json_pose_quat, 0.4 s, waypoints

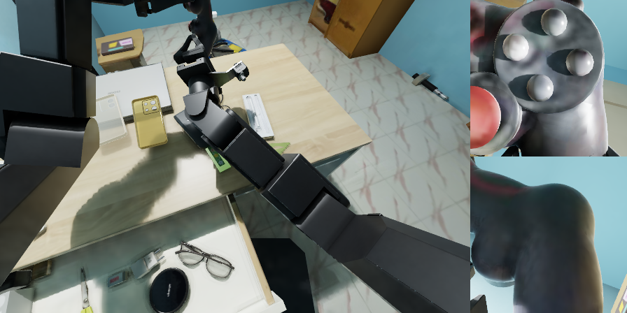R 642 111 182, 97 12 21, 23 -27 -93, 71. L 652 115 301, 6 -99 -10, 26 -8 96, 39. Base. Camera 220 26 423, 50 0 -87, 1 -100 0
{"right": {"position": [0.642, 0.111, 0.182], "rotation": [0.499, -0.529, 0.341, -0.595], "gripper": 0.071}, "left": {"position": [0.652, 0.115, 0.301], "rotation": [0.667, 0.733, 0.117, -0.064], "gripper": 0.039}, "base": [0.000, 0.000, 0.000]}

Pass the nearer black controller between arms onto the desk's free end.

{"right": {"position": [0.645, 0.114, 0.184], "rotation": [0.501, -0.531, 0.344, -0.590], "gripper": 0.015}, "left": {"position": [0.652, 0.116, 0.301], "rotation": [0.666, 0.733, 0.118, -0.063], "gripper": 0.008}, "base": [0.000, 0.000, 0.001]}
